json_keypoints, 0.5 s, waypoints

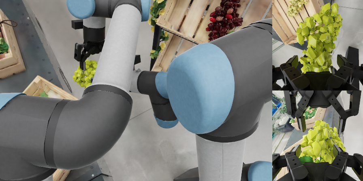R 548 -17 854, 69 52 -51, 22 -82 -53, 69. L 605 -12 855, -44 37 -82, 6 -90 -44, 85. Camera 168 49 1566, 35 -19 -92, -49 -87 0
{"right": {"points": [465.5, -79.0, 915.2, 538.1, 19.8, 878.3, 558.0, -52.9, 830.6]}, "left": {"points": [657.5, -56.3, 953.4, 608.0, -59.5, 832.3, 601.2, 34.7, 877.9]}}

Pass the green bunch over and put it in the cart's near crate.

{"right": {"points": [465.2, -79.1, 914.5, 542.1, 3.8, 867.2, 553.4, -37.3, 840.3]}, "left": {"points": [646.4, -45.4, 936.6, 595.7, -31.4, 823.9, 591.4, 27.1, 851.9]}}
